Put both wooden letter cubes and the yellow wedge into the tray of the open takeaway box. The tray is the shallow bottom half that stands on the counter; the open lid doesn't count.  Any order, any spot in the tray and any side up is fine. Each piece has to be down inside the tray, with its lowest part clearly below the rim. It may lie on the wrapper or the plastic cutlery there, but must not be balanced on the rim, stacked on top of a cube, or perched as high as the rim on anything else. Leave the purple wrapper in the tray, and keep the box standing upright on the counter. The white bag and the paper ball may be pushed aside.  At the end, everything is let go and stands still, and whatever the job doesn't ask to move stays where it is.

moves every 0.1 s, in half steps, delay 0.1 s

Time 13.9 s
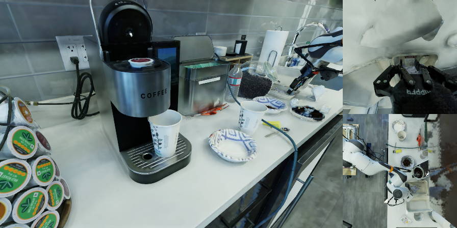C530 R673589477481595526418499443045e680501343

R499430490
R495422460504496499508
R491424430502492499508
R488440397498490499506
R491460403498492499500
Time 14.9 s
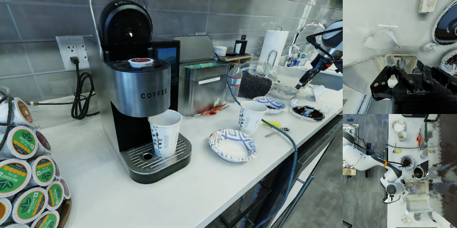C530 R671576462479595525423500437063e681480331

R527484389502496501500
R538484383
R534484399
R541486403
R546488410
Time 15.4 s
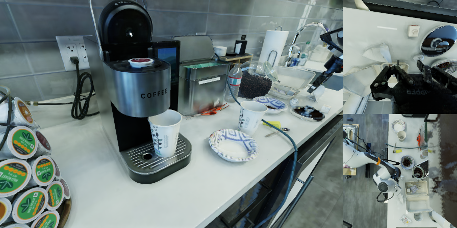C530 R676575447478595523425499434063e683470322

R547490416505502503500
R544492425505502503500
R534490436506502500500
R527496447506504500500
R519500455506504500500
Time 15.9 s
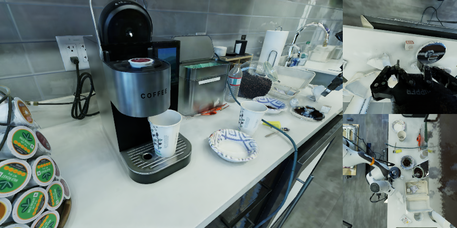C530 R684575437478595523425499434063e685464315

R516502460505504503500
R515502465505504503500
R516502468506504500500
R517500470506504500500
R517500470506504500500
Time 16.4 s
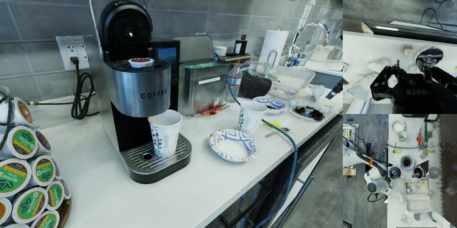C530 R687577432478595523425499434063e685463312

R513498471506504500500
R510496476506504500500
R507492479504504501500
R505490482505504503500
R505490482505504503500
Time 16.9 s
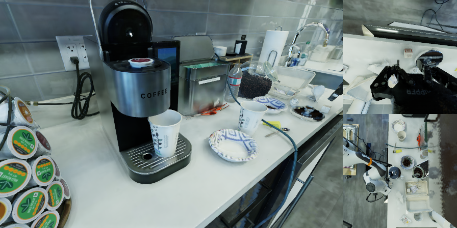C530 R688578431478595523425499434063e686462312

R505490482504504501500
R503492482504504501500
R503492482
R503492482
R503492482504504501500
R503492482504504501500
R504492484
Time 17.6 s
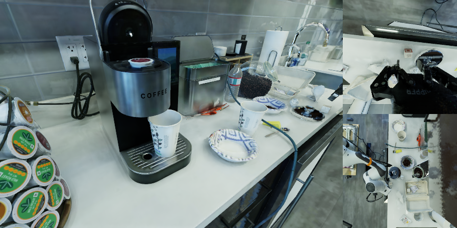C530 R688577431478595524425499434063e686462311

R504494486
R502496493
hold
hold
hold
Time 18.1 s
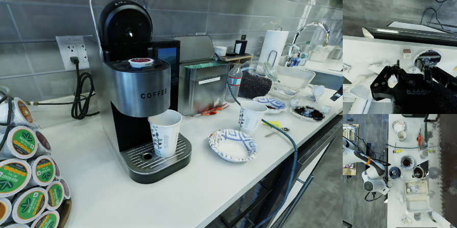C530 R688576429478594525424500435063e685460309

hold
R499528502
R497556503502498499500
R495574505
R497586511
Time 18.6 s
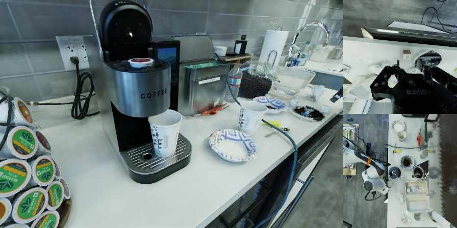C530 R688579428478594526424500435063e685461310

R498574515
R501560518
R501536518501498502490
R501520518501498502490
R501508518501500502460
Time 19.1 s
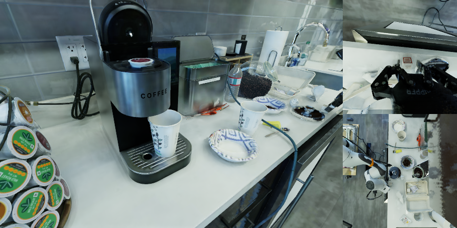C530 R688590428478594526425500434056e686464315

R499504519501500502460
R499504519501500502460
R499506517500500500462
R499506517500500500471
R499506517500500500471
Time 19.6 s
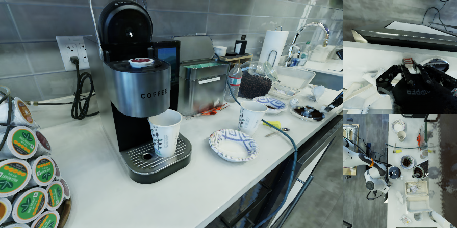C530 R688590428478594526425500434030e686464315

R499476517500500500471
R499446519
R487418543499502502490
R476396563499504502490
R468410578497504503490
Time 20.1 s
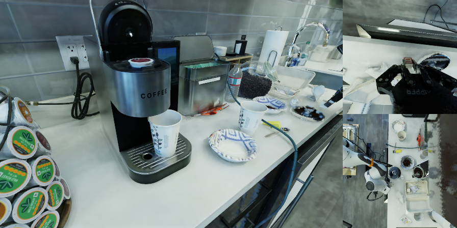C530 R687581434477593529424502435030e686464314

R465434583496506501490
R468462586494506500490
R481490566494506500490
R483504573494506500490
R483510580494506500490
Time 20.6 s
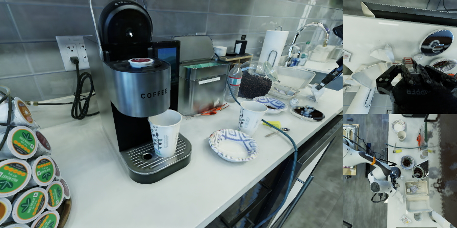C530 R680569446476592531423501436030e684466317

R478506593494506500490
R484508575493506498490
R481512580495506497490
R480516585495506497490
R476516594495508497490
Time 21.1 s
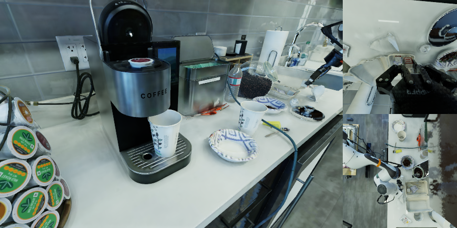C530 R676568459475591533421501439030e683473325

R482518578493506498490
R482524578495506497490
R484526577495506497490
R484528575495506495490
R486528568495504495490
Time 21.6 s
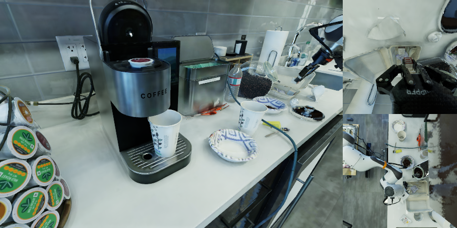C530 R671569472475590535419500441030e682483333

R489526557495504495490
R493526548495504495490
R496526538495504495490
R497524532494504493490
R497524526494504493490
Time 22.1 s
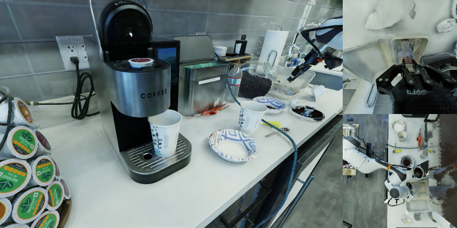C530 R668571481474590535419499442030e681493340

R496524524494502493490
R495524520494502493490
R497526519494502493490
R498524515494504493490
R501522510494504493490
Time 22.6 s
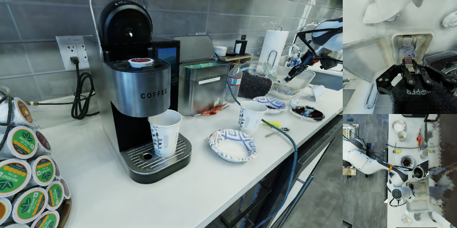C530 R667572484474590536418499442030e680499342

R501518504492502492490
R502516501492502492490
R504516499492502492490
R504516499494502493490
R503518497494502493490
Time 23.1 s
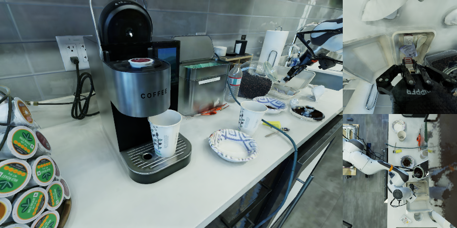C530 R667573486474590535418499442030e680502343

R503518497494502493490
R503518497494502493490
R503518497494502493490
R503518497494502493490
R503516497494502493490
R501514498494502493490
R499510498496502495490
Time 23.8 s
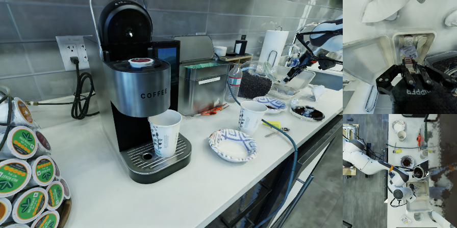C530 R667574485475590534418499442030e680502344

R499506498
R501504498
R502504499
R504502499
hold
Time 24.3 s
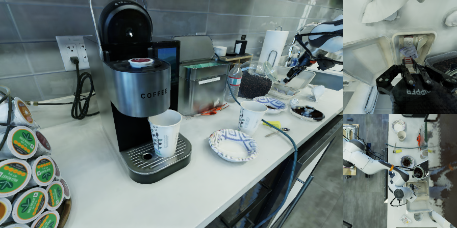C530 R667575486476591534418500443030e679503344

hold
R499504498
R499504498
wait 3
R499526502
R497548505
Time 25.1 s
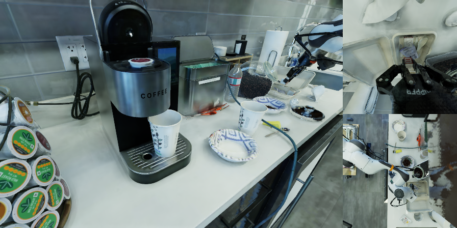C530 R667575485477591534418500443030e679504344

R498562507
R500566508
R501550512
R502534514
R500514515506500500515
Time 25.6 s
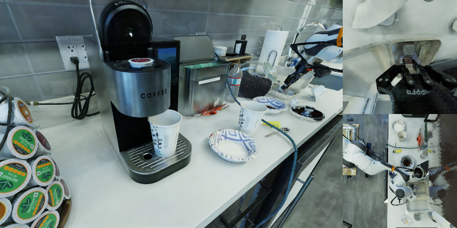C530 R667586485477592531418499443030e679508346

R499502513506500500515
R499498511506500500515
R499498511504500501507
R497466505
R496432501
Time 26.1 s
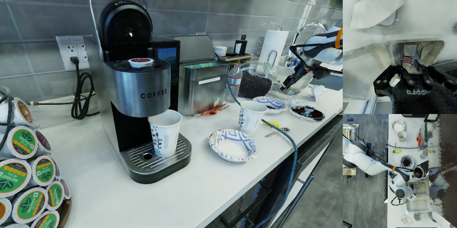C530 R667586485477592532418499443045e679509346

R481412464504496501500
R481424455
R467422414498494501500
R462440394498494501500
R458454379498492501500
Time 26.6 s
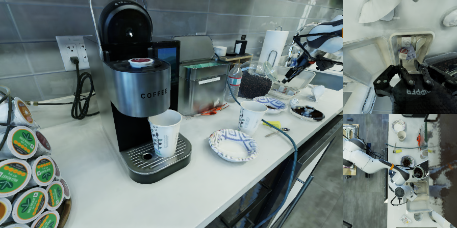C530 R665574483477591533418500443045e678500342

R458464371500490500500
R468476384501492502500
R470480384501492502500
R467480383502492501500
R462476378503490503500
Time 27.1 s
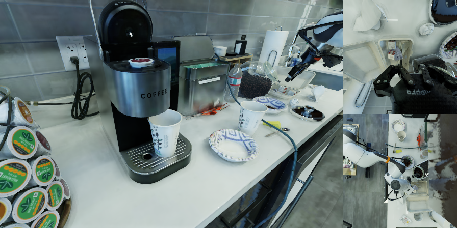C530 R658568467477592531420500440045e677480331

R466478393503490503500
R465478389503490503500
R462478388505492503500
R459480383505492503500
R463484396504492501500
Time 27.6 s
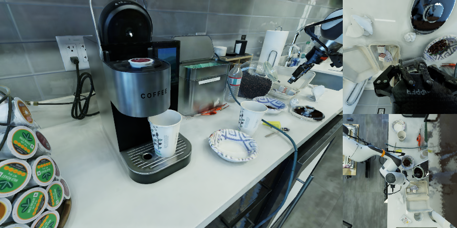C530 R651565453474592530422499437045e676469321

R462486394504492501500
R462488392504492501500
R458492387507490502500
R464492402507492502500
R464494400507492502500
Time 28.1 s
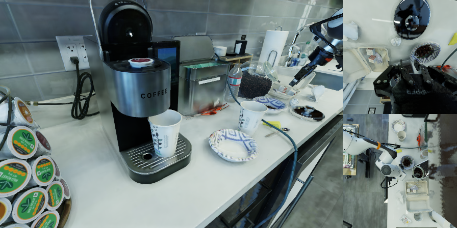C530 R644565440473592529425499434045e675462312

R461498399506492500500
R458502393506490500500
R465500406506492500500
R463504406506492500500
R463506404506492500500
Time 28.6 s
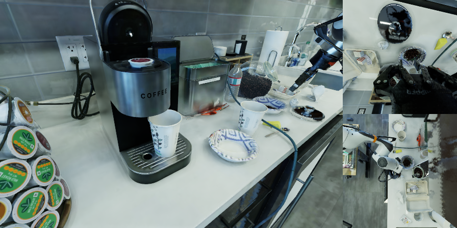C530 R635566425471592527428498431045e673457303

R457512400506492500500
R467508412506494500500
R467510412506494500500
R466512410508494500500
R461516405508492500500
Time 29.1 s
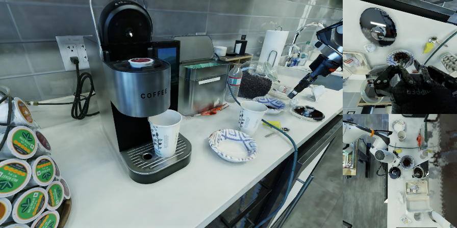C530 R627569412470592526430497429045e672454296

R469512417508492500500
R470514417508494500500
R473514420508494500500
R476516424508494498500
R481514431506494498500
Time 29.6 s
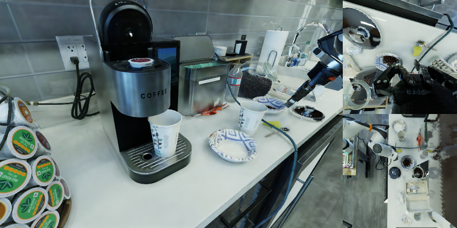C530 R618573401468591526432497426045e670453292

R488508441506496498500
R493508452508498500500
R497508461508498500500
R499508467508498498500
R502508470508498498500
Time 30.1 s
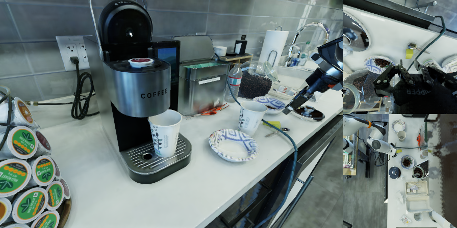C530 R613577394468591525434497425045e669452290

R503508474508498498500
R501510475506500498500
R501510475506498498500
R502508479506500498500
R505506482506500500500
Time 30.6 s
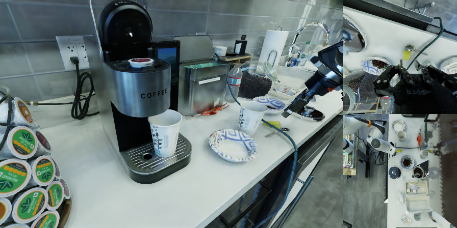C530 R612578392468591525435498424045e668452290

R506504486506500500500
R509504487506500498500
R509502489506500498500
R509502489506500498500
R509502489506500498500
R509502489506500498500
R509502489506500498500
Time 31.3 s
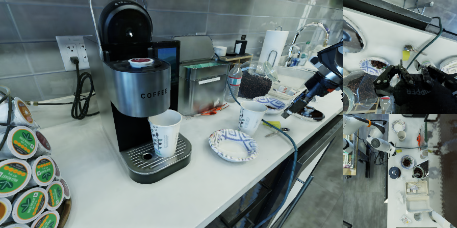C530 R611578391468591525434498425045e668452290

R509502489
R507500490
R507496494
R505492496
R505492496
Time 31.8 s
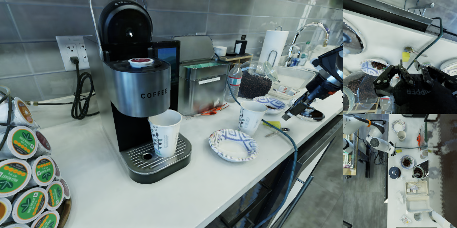C530 R612580390468591527434499425045e668452290

R505492496
R505492496
R505492496
R505492496
R505492496
R503494497
R502496499
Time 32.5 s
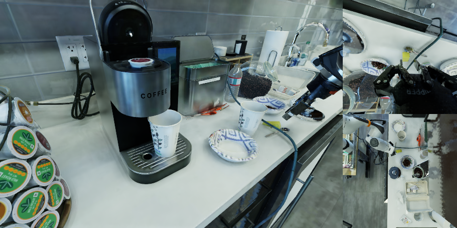C530 R612579390468591527434500425045e668452289

hold
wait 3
R501508502
R499514504500498500500
R497518505
R496522507
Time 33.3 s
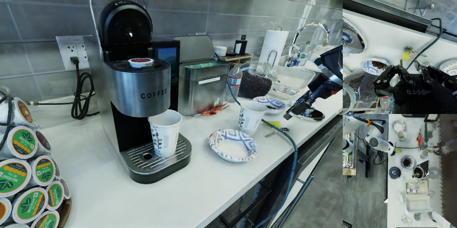C530 R613579389468591528435500424045e668452289

R493526510500498500500
R493530512
R492532515500496500500
R490532517
R489530520
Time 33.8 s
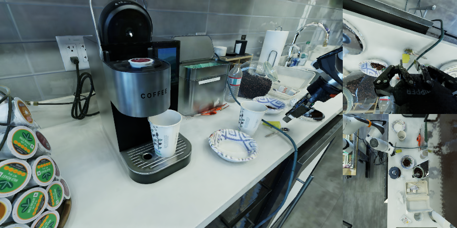C530 R613582389468591527436501423045e668453290

R489522520
R486522523
R486522523
R484524523
R484528523
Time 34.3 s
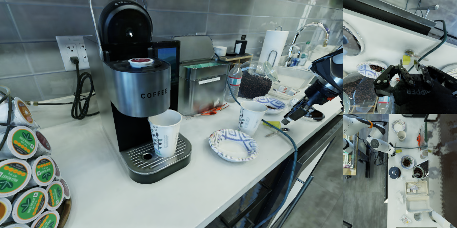C530 R612585390468591527437501423045e667454293

R484528523
R484530523
R484530523
R485524521
R483524521
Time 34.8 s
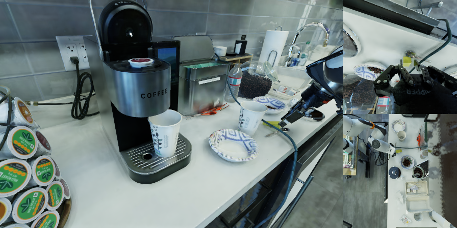C530 R611588391468591527437501423045e666455297

R483524521
R483526521
R485522521
R486518518
R488514518
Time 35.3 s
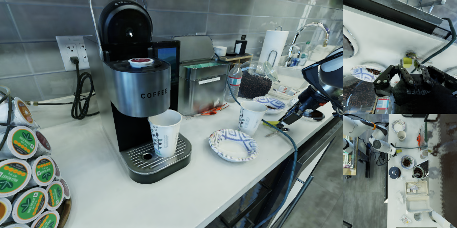C530 R610590392468591527437501423045e666456300

R490512515
R490510515
R491510513
R493508510
R494508510
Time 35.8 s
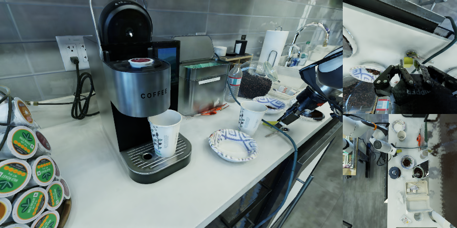C530 R610591393468591527436500423045e665457301

R494506510
R494506508
R494508508
R496508507
R496508507
R496508507
R494506508
R494506508
R496506507
R496506507
R495506505
R495504505
R497504505
R497504505
R497504505
R497504505
R497504505
R497504505
R497502505
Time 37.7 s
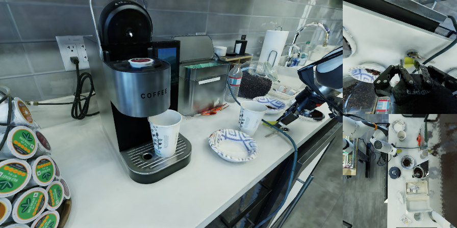C530 R609591393468591527436500423045e665457302

hold
hold
hold
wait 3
R499500498
R499500498500498500460
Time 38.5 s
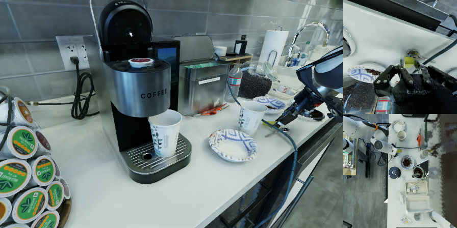C530 R609592394467591527436500423045e665458303

R501500498500498500460
R501500498500498500460
R501500498498500501470
R499500498498500501471
R499500498498500501471
